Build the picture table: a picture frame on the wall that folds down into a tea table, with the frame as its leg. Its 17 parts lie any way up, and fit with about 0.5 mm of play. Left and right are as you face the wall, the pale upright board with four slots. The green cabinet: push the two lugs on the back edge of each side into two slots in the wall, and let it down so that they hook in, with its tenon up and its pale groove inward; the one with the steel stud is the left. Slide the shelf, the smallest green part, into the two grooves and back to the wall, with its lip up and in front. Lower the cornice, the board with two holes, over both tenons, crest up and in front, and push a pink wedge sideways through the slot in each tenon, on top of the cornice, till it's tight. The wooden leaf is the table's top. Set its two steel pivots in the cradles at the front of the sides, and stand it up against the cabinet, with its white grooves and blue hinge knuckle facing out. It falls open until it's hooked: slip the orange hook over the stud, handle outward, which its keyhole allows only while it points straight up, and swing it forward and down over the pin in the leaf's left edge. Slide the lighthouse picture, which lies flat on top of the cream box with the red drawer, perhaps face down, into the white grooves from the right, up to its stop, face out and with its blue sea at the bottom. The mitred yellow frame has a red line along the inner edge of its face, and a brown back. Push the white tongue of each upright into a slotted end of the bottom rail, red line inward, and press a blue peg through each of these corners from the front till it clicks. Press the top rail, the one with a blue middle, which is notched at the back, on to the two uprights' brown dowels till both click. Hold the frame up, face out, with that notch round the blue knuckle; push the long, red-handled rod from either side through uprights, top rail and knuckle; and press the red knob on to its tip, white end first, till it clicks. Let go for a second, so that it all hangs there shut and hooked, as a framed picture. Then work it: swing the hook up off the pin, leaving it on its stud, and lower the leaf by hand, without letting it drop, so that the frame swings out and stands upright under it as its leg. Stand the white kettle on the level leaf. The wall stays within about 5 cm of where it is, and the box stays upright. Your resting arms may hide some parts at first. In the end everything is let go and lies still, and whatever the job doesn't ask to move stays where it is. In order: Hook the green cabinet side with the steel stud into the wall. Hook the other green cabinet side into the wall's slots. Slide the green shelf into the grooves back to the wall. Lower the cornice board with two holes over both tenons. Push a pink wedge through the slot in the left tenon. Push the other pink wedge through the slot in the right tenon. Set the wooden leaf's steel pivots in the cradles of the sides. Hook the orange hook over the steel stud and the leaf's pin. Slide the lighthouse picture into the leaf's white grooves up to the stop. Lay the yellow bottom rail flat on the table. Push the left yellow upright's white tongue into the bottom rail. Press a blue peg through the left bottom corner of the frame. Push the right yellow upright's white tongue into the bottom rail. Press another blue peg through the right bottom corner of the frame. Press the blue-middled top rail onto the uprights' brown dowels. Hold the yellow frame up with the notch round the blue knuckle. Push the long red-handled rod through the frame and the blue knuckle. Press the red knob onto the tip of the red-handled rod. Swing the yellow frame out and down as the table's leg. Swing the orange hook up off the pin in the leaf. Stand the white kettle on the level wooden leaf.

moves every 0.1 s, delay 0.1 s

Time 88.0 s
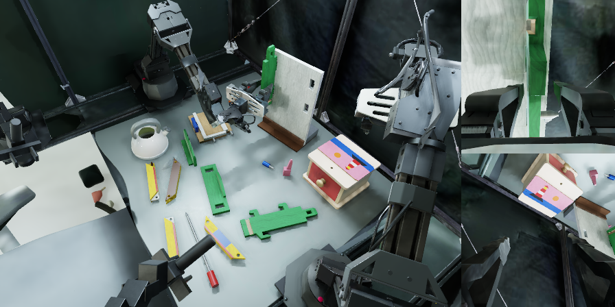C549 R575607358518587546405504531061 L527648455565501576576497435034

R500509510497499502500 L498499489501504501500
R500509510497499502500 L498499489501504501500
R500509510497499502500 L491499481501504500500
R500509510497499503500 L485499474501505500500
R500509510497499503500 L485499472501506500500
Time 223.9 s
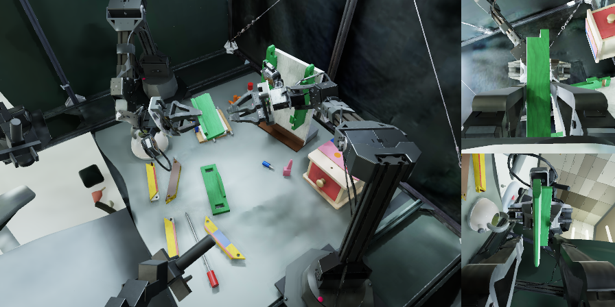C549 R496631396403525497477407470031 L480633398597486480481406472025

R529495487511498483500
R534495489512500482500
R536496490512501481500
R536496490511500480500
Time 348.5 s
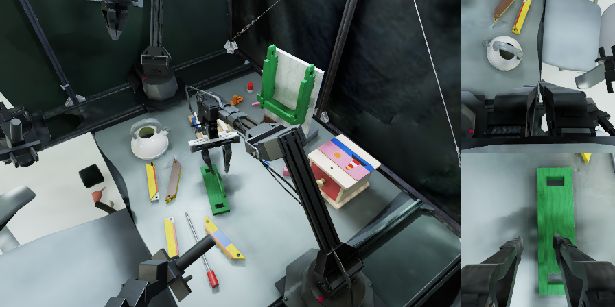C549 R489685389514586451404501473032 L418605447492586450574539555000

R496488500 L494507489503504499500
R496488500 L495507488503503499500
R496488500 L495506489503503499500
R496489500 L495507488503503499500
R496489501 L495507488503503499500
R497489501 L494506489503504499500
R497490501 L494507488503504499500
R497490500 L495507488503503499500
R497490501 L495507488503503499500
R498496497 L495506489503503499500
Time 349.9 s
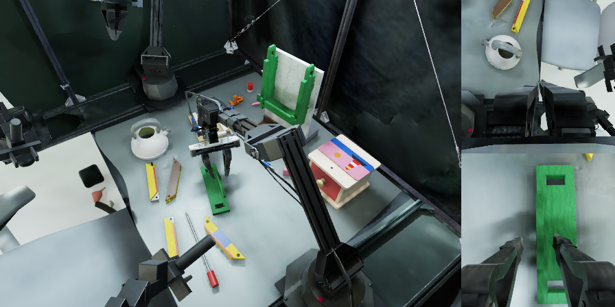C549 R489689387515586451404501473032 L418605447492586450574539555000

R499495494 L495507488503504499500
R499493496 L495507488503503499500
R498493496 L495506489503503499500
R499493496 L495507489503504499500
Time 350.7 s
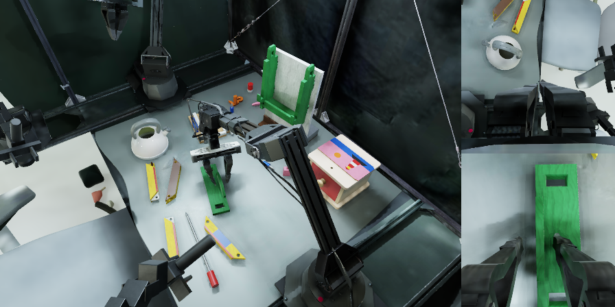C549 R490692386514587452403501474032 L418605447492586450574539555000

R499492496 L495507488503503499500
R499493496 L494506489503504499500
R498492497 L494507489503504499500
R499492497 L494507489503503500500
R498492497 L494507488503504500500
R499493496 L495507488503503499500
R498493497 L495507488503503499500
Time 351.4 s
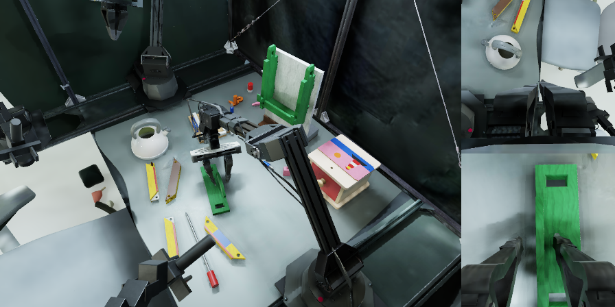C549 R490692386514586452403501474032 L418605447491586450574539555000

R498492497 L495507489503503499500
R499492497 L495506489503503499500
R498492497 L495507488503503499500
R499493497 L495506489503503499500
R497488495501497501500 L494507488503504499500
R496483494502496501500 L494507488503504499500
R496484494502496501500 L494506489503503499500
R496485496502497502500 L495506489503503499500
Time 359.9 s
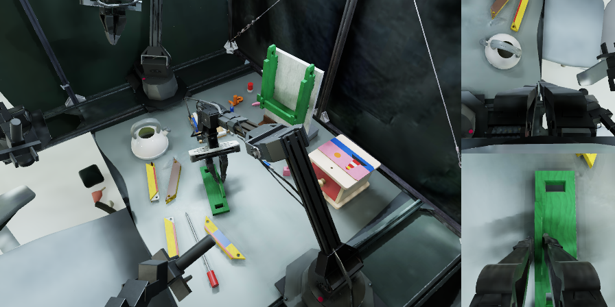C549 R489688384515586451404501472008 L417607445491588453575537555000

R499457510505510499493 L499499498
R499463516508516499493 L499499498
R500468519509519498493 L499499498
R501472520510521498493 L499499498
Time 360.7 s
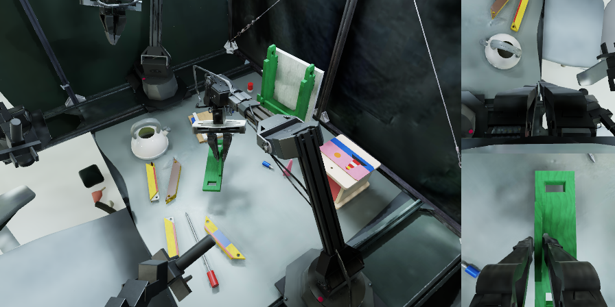C549 R490671394504592461402511517008 L417607445491588453575537555000

R502470520509522500493 L499499498
R502469519509522500493 L499499498
R503468519509522500493 L499499498
R504468519509522500493 L499499498
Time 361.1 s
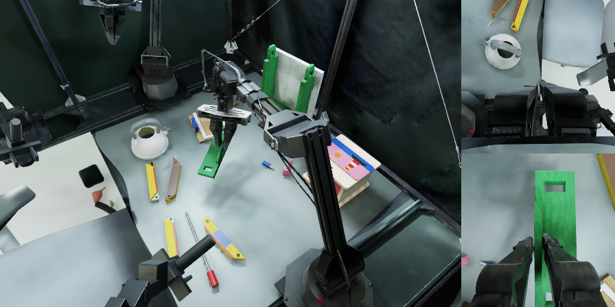C549 R491663400497595469411511544008 L417607445491588453575537555000

R504468518508522501493 L499499498
R505467518508522502493
R505467518508522501493
R506466517508523502493
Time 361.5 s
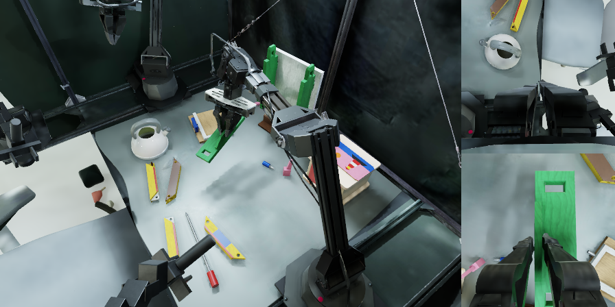C549 R493655406490597477427509568008 L417607444491588453575537554000

R507468516507523502493
R507466516507522502493
R507465516507522502493
R508465515507523503493
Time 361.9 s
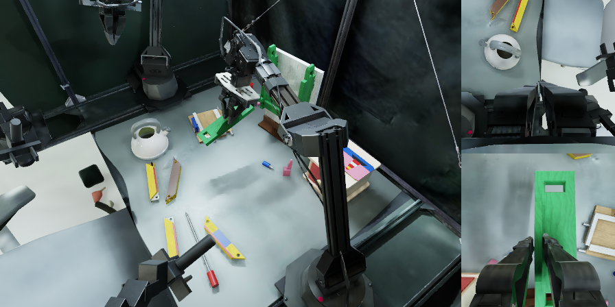C549 R495646411484598486450504586008 L417607444491588453575537554000

R509465513506523503493
R510464514506523504493
R510464513506522504493
R511464512506522505493
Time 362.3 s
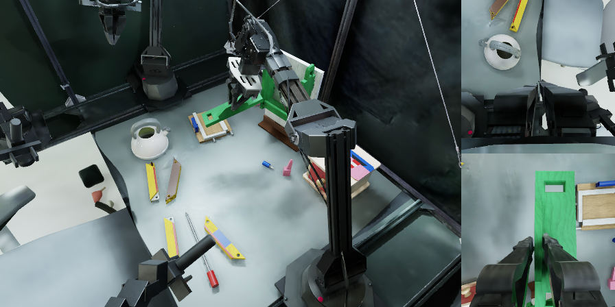C549 R499637416479598495477500597008 L417607444491588453575537554000

R512465512506522505493
R513464512506522505493
R512464511505522505493
R513463510505523506493
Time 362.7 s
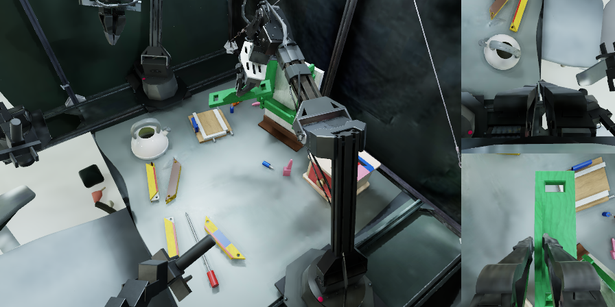C549 R503628420474596505505496600008 L416607444491588453575537554000

R513464509505522506493
R514464508505522507493
R516464508505522507493
R517464508504522508493
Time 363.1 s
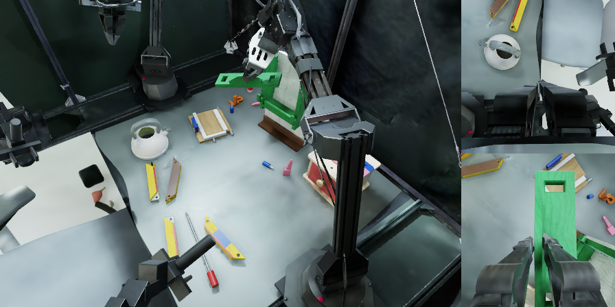C549 R508618423471594516534495594008 L416607444491588453575537554000

R519465509504522508493
R520464509504522508493
R521465508504522508493
R526470511504519508493
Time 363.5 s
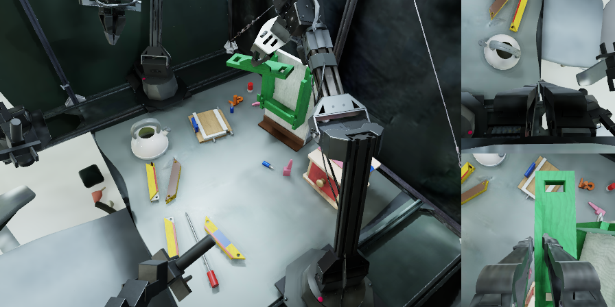C549 R515608426468591526559498581008 L416607444491588453575537554000

R530474514504516507493
R529480514503513506493
R525494514501507503493
R520504514
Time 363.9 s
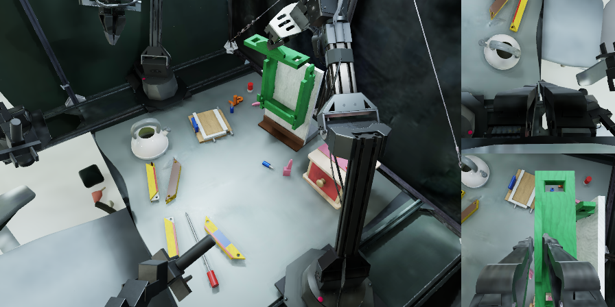C549 R525600430467588535572500570008 L416607444491588453575537554000

R517507513
R514506512
R512505510
R509506509
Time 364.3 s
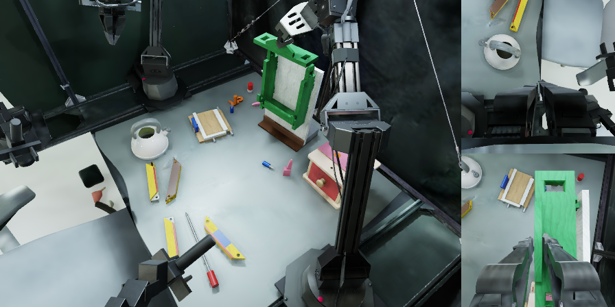C549 R530602433466588534572500569008 L416607444491588453575537554000

R508505508
R507504507
R508504507
R508504507
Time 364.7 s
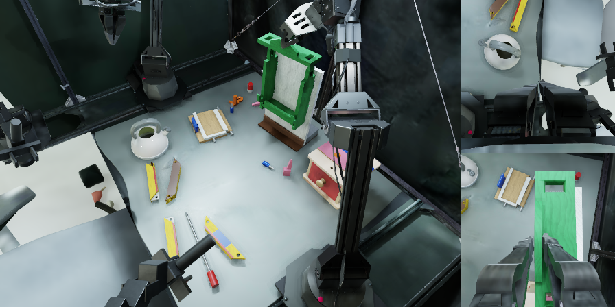C549 R533603435466588534572500569008 L416607444491588453575537554000

R506504506
R502503504
R501503503
R499502503
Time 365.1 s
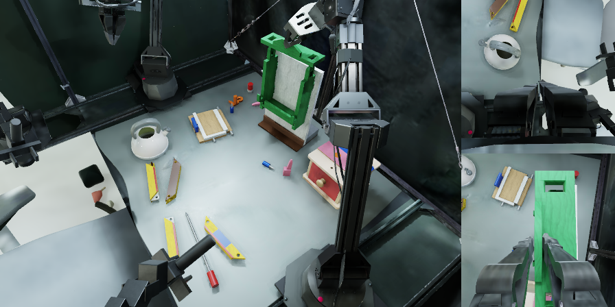C549 R534603435466588534572500569008 L416607444491588453575537554000

R500502503
R499502503
R500502503
R499502503
R500502503
R500502503
R500502502
R500502502
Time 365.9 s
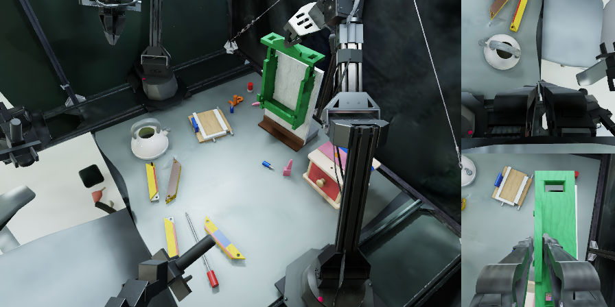C549 R534603435466588534572500569008 L416607444491588453576537554000

R500503503
R500503503
R500502502
R500505503
R501508504
R501506502501500500493
R502503500
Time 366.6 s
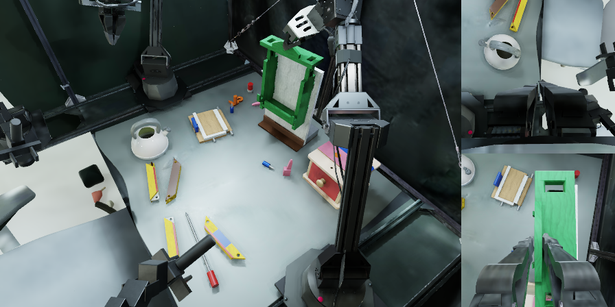C549 R534606437466588534572501570008 L416607444491588453576537554000

R502503500502500501493
R503503500
R503500500
R501498499
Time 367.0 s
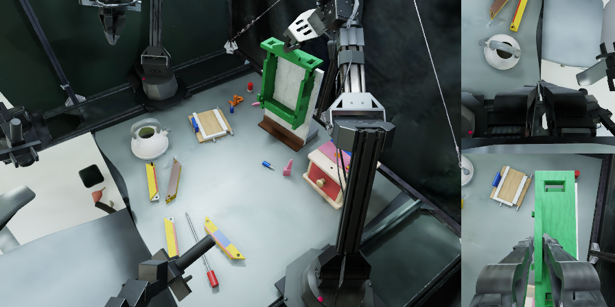C549 R535608437465587534572501569008 L416607444491588453576537554000

R500497499
R500497499
R500496499
R501496499
R500496499
R500497499
R500497499
R500497499
R501497499
R501497499
R500497499
R500497499
R501497499
R500496499
R500496499
R500500499
R501503499502501500493
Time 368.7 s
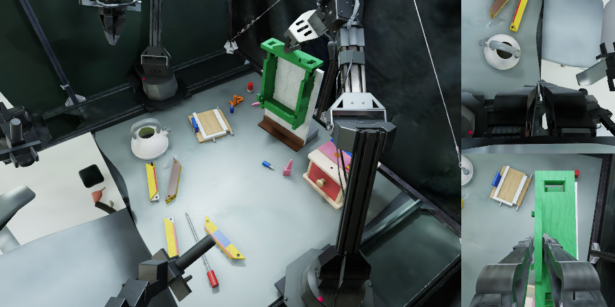C549 R535608437465587534572501569008 L416607444491588453576537554000

R501506499
R501505499
R501506499502500499493
R501508499
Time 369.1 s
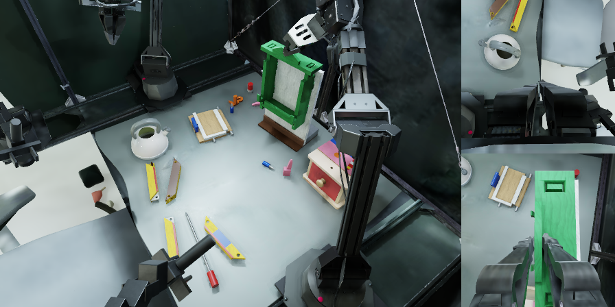C549 R535611437465587535573501569008 L416607444491588453576537554000

R500504499
R500504499
R500506499
R500504499
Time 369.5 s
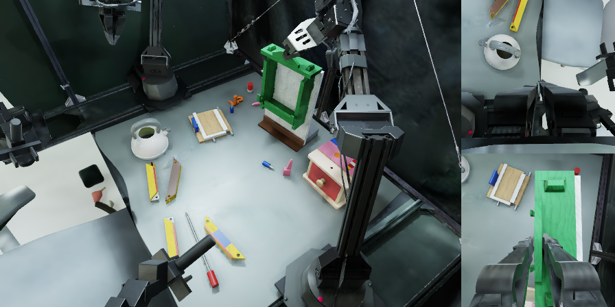C549 R535613437466587536573501569008 L416607444491588453576537554000

R499505500502500499493
R500505499
R500504499
hold
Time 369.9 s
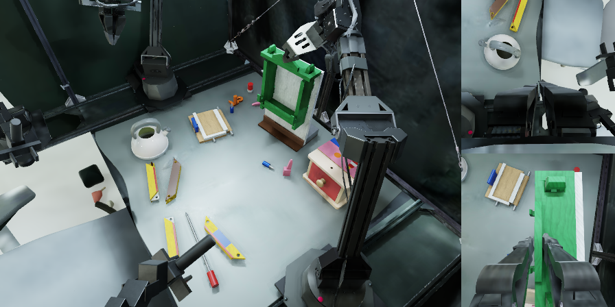C549 R535615437466586537573500569008 L416607444491588453576537554000

hold
hold
hold
hold
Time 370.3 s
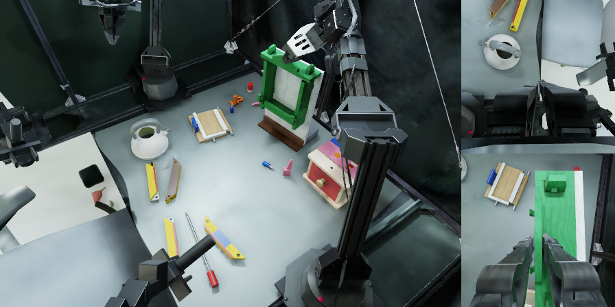C549 R535616437466586537573499569008 L416607444491588453576537554000

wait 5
R500501500
R501504500
R500506500
R500508500
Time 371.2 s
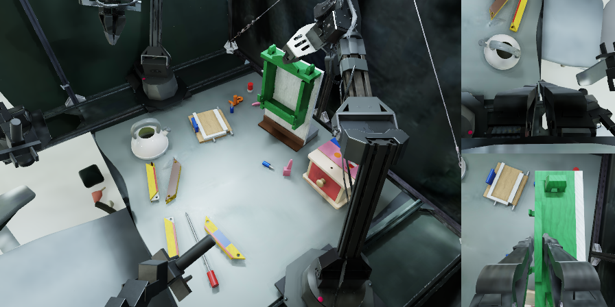C549 R535616436466586538573498569008 L416607444491588453576537554000

R500509500
R500510500
R500507501
R500507500
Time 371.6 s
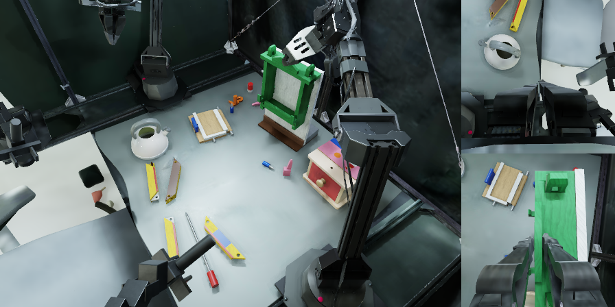C549 R535617436466586539573498569008 L416607444491588453576537554000

R500507500
R500507501
R500507500
R499508500
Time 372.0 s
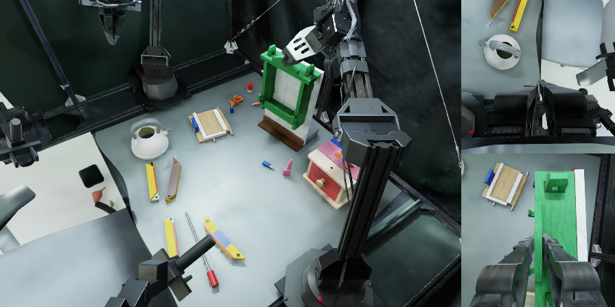C549 R535617436466586539573498569008 L416607444491588453576537554000

R500507501
R500507501
R500507501
R500507501
R500506501
R500506501
R500506501
R500506501
R499505500
R500504501
R500505501
R500506500
R500505501
R500504501
R500504501
R500506501
R500503501
R500500501500500500493
R501501501500500500523
R501502500500500500523
R501501501500500500517
hold
R500498501
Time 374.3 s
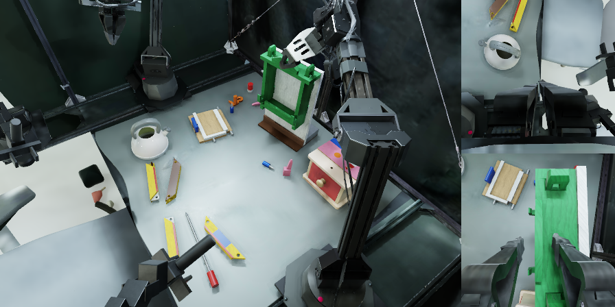C549 R535618436466586537572498569029 L416607444491588453576537554000

R500498501
R500497501
R500498501
R500498501
R500498501
R500498501
R500498501
R500498501
R503490498
R506483494
R508476493
R510470492
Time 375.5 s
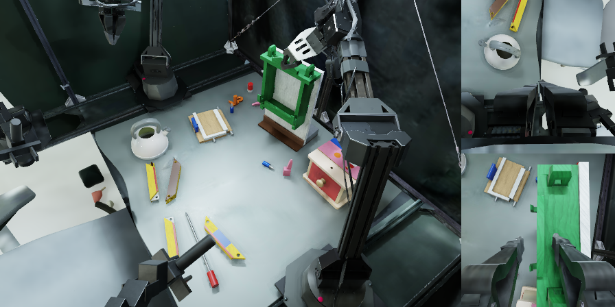C549 R537617434466587535572499569030 L416607444491588453576537554000

R506476495503501500500
R503482498503501500500
R501487500503501500500
R500488500503501500500
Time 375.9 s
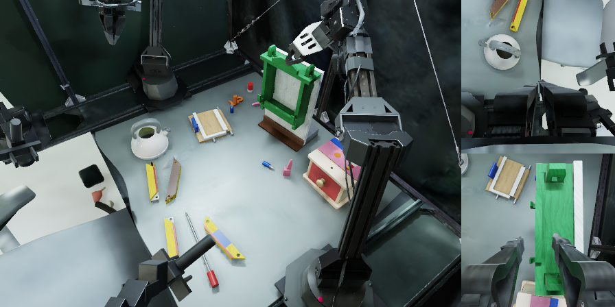C549 R538613433467587535572499569030 L416607444491588453576537554000

R500489500503501501500
R500490500503501501500
R500489500503500501500
R500489500503500501500
R500490500503501500500
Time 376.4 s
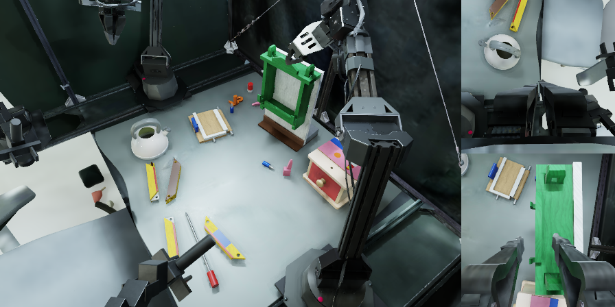C549 R538613433466587535572500569030 L416607444491588453576537554000

R501489500503501500500
R500490500503501500500
R500490500503500500500
R500490500503500501500
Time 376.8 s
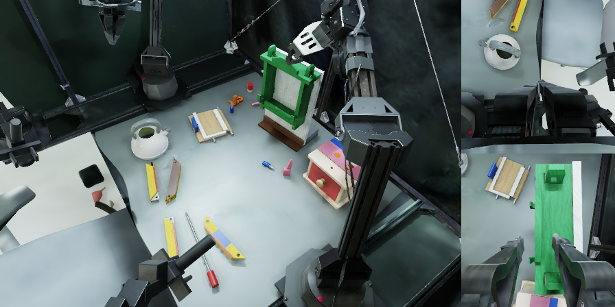C549 R538613433467587536572499569030 L416607444491588453576537554000

R500489500503500501500
R499489499503500500500
R500489500503501500500
R501490500503501500500
R500489499503501500500
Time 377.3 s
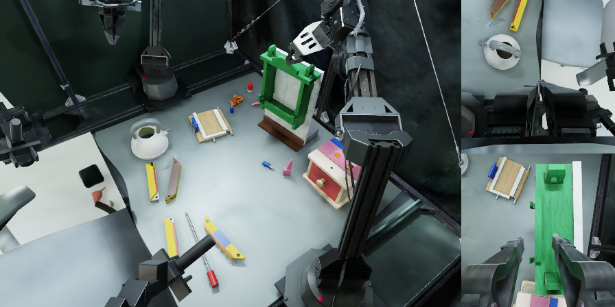C549 R538613433467587536572499569030 L416607444491588453576537554000

R500489500503500501500
R507487493503499498500
R515484486504499496500
R521482480504498494500
R523484478503498494500
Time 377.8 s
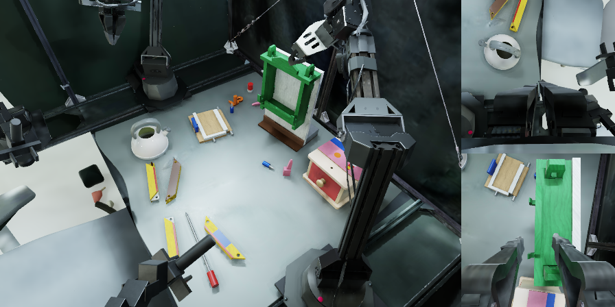C549 R542611430469588536570495571030 L416607444491588453576537554000

R524484473503498493500
R525483469505497491500
R526481466506497490500
R519487475504498493500
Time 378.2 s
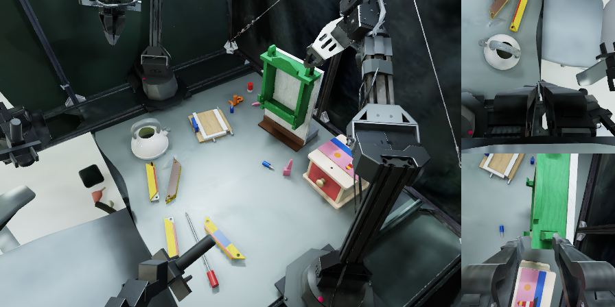C549 R550607420477589538566486574030 L416607444491588453576537554000

R518489475504498493500
R519491471504497492500
R522489466504497490500
R517491475503498493500
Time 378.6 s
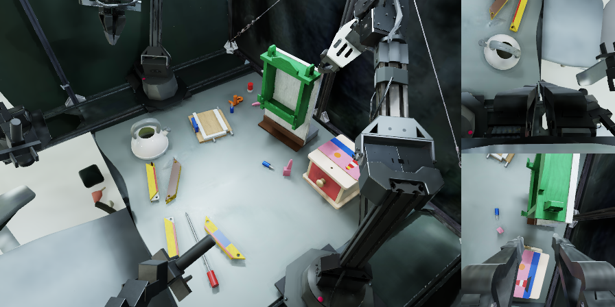C549 R557604410484590541561477576030 L416607444491588453576537554000

R517494474503498492500
R518497469502497491500
R520497464503497490500
R515497474502499493500
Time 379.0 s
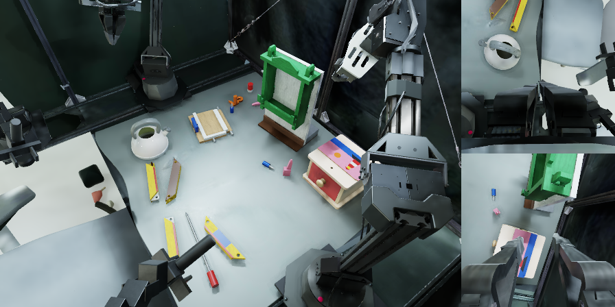C549 R562602399491590542555469577030 L416607444491588453576537554000

R514499475502498492500
R515502470501497491500
R517503464501496489500
R514502474501498492500
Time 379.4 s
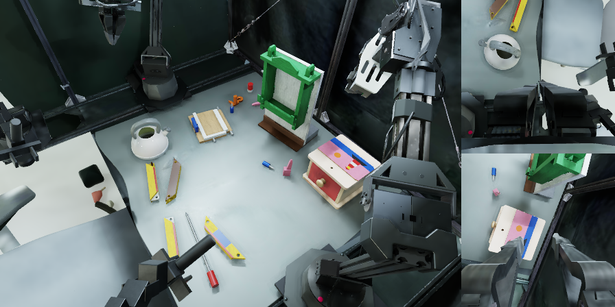C549 R567602388499590543549462579030 L416607444491588453576537554000

R512505475500498492500
R512508471499497491500
R513509467499497490500
R511507475500498493500
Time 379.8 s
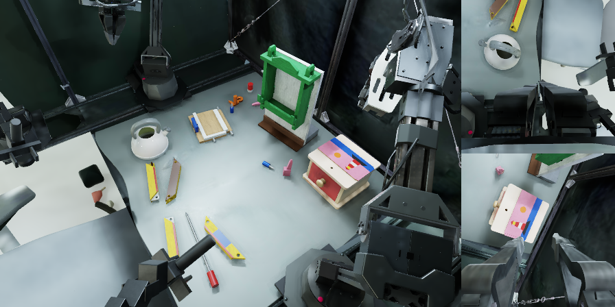C549 R571604377507590544541458581030 L416607444491588453576537554000

R509507480500498494500
R509509482499498494500
R508508484498499494500
R507508488498499495500
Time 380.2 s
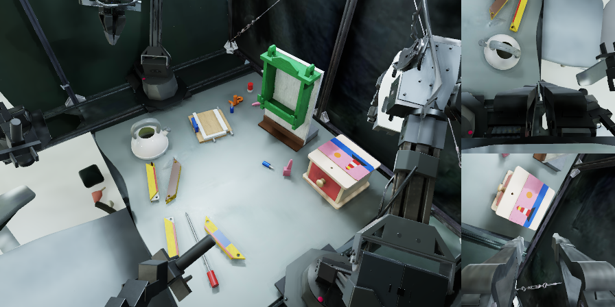C549 R573606369512589544536455582030 L416607444491588453576537554000

R506507491498499496500
R505506493499499497500
R505506494
R505506495499500498500
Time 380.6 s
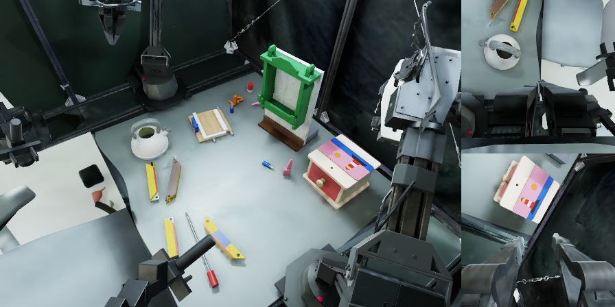C549 R574607365515589543533454582030 L416607444491588453576537554000

R505505496499499498500
R504505496499499497500
R504505498
R503504501
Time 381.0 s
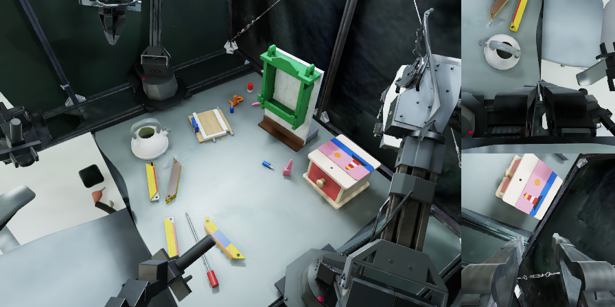C549 R575608362517588543531453583030 L416607444491588453576537554000

R503504503
R503503504
R503503504
R503503505
R503503504
R503503505
R503503505
R503504504
R503504504
R502503505
R502503504
R502503504
R503503504
R503502504 L513504494501494500514
R502503504 L527509488504488499507
R502503504 L532511486505485499500
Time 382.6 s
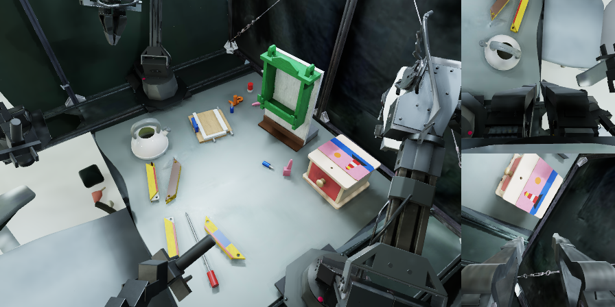C549 R575608362518588543531453583030 L420608443493588454572536559008

R502502505 L534513488505485500500
R503503504 L536512489504485500500
R503503504 L536512491505485501500
R503503504 L536514494505486501508
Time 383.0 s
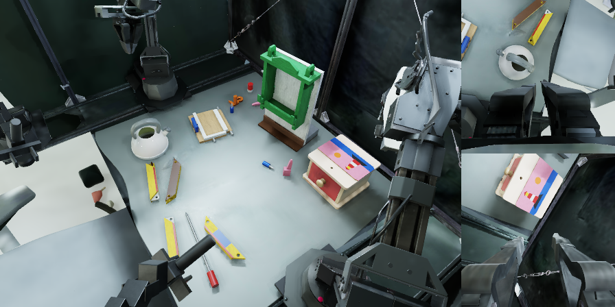C549 R575608362518588543531453583030 L432612438502591459560532573005

R502503505 L538514496505486501508
R502503504 L537513498505486501505
R502503504 L538514500505485502505
R502503504 L538514502505485503500
